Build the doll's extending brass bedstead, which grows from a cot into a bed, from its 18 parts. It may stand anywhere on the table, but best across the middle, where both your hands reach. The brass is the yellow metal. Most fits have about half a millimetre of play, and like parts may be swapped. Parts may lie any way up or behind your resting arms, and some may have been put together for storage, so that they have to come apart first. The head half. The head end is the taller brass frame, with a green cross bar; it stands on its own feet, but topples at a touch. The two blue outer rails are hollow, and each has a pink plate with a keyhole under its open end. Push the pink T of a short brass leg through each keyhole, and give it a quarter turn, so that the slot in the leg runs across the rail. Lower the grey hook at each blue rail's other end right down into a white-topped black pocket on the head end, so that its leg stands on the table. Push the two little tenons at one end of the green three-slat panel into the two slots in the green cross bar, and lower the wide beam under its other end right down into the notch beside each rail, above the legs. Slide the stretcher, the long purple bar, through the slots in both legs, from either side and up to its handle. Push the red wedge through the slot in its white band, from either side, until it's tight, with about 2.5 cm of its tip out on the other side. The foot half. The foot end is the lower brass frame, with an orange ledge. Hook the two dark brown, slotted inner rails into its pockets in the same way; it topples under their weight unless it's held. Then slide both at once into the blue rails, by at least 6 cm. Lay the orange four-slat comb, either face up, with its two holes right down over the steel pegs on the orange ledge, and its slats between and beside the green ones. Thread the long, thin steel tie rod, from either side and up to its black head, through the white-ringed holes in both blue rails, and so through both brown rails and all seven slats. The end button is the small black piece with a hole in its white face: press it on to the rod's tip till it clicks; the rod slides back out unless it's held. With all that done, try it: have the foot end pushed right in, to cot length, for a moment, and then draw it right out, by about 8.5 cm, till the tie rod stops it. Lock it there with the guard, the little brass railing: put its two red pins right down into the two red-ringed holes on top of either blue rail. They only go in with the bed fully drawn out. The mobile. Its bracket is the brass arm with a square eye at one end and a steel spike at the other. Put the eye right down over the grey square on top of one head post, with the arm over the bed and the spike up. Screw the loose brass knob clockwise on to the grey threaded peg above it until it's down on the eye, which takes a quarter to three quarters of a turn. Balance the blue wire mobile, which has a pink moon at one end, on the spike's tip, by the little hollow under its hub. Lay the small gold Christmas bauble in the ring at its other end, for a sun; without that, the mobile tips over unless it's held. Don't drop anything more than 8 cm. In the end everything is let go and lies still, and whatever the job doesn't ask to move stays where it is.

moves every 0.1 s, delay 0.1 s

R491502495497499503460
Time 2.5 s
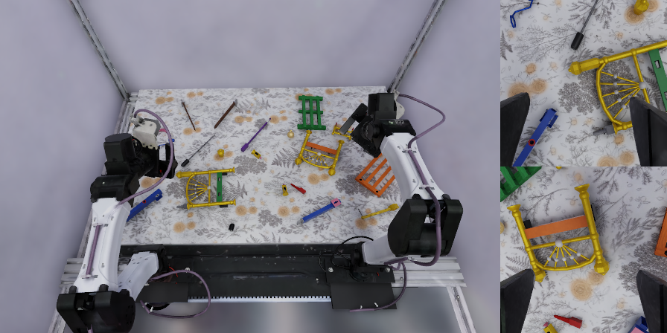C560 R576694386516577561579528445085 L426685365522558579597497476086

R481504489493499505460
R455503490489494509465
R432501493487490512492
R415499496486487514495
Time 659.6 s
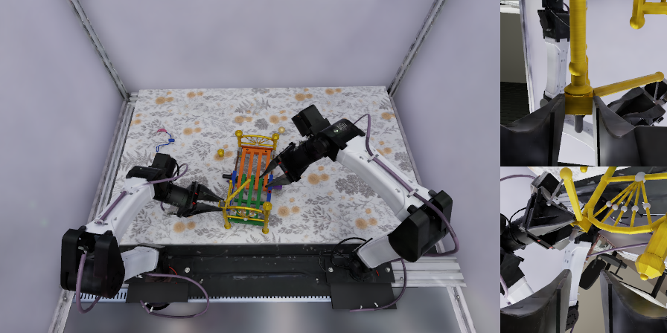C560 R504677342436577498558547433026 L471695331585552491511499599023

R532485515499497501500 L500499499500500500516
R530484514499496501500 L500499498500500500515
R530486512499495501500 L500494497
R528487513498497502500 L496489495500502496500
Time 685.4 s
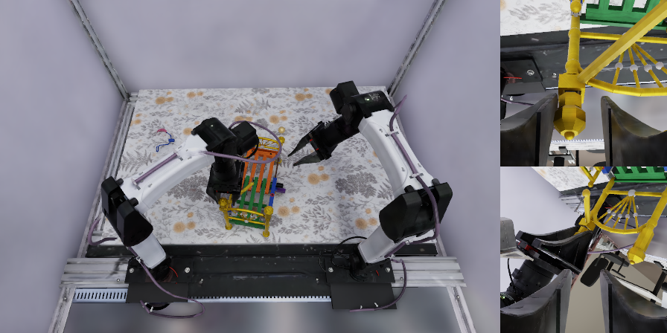C560 R521669354434575499556549433025 L476689332503600499600497501038

L492499494498455501500
L492500494498463501500
L492500495498475501500
L492500495499484501500
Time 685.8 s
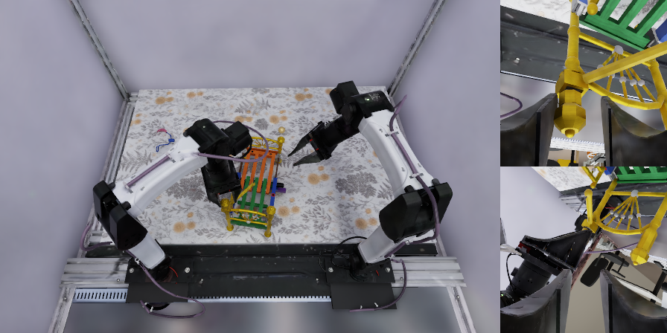C560 R521669354434575499556549433025 L476688332504600500593496537038

L492500495499491501500
L491501494499494501500
L491501494499496501500
L491500495499497501500
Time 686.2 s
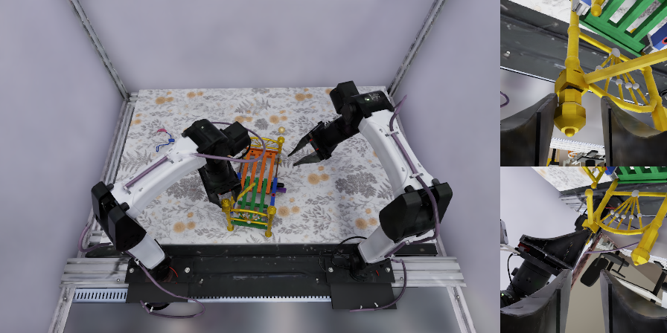C560 R521669354434575499556549433025 L476689331504600499591497542038

L492500496
L493500499
L494501499
L496501500
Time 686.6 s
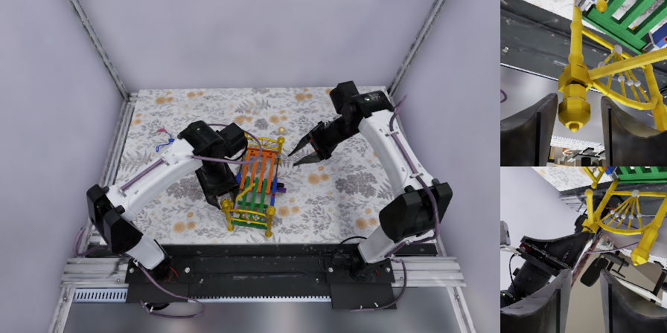C560 R521669354434575499556549433025 L475688330506600499590495544038

L497501499
L497501499
L497501499
L498501500
L498501500
L498501500
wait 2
